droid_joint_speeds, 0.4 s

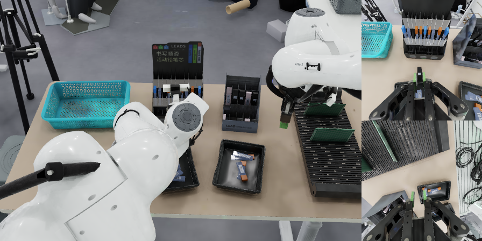R joints 34 -7 -12 -125 -1 118 131, 481 -224 162, 0 0 -100, -95 30 0, 23. L joints -119 39 80 -138 -11 170 -49, 524 98 82, 67 11 -74, 16 -99 0, 15. Camera -405 53 968, 74 2 -68, 3 -100 0

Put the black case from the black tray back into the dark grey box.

[0.00, 0.00, 0.00, 0.00, 0.00, 0.00, 0.00, 0.72, 0.34, -0.16, -0.27, 0.67, 0.05, -0.63, 0.15, 1.00]
